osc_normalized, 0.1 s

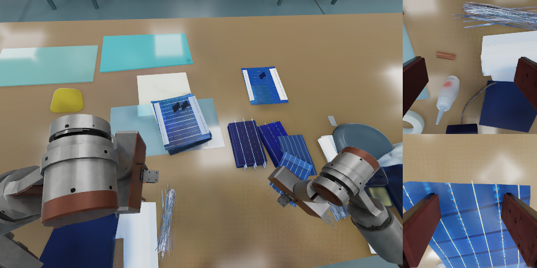R 415 -201 20, 16 -18 -97, 73 68 0, 50. L 420 249 168, 1 -1 -100, -100 0 -1, 71. Camera 311 125 676, 44 -6 -89, -4 -100 5

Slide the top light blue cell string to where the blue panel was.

[-0.003, 0.014, 0.003, -0.002, 0.000, -0.043, -0.19, 0.000, 0.000, 0.000, 0.000, 0.000, 0.000, -0.66]
